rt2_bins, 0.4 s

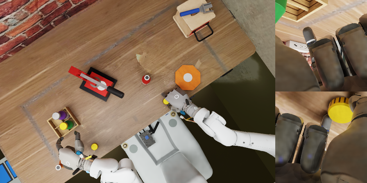R 375 -160 12, 0 -1 -100, -98 18 0, 32, tips -66 -141 232, -64 -184 233, -33 -144 134, -12 -146 130, 7 -153 122. L 496 335 105, 52 -10 -85, 18 98 -1, 56, tips -61 131 220, -60 198 221, -24 149 122, -4 151 119, 16 156 110. Camera 450 -7 979, 6 -5 -100, -55 -83 1

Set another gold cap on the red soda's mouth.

0 128 128 151 128 128 128 255 128 128 128 128 128 128 128 128 128 128 128 128 128 128 128 128 128 128 128 128 128 98 128 128 128 128 128 128 128 128 128 128 128 128 128 128 128
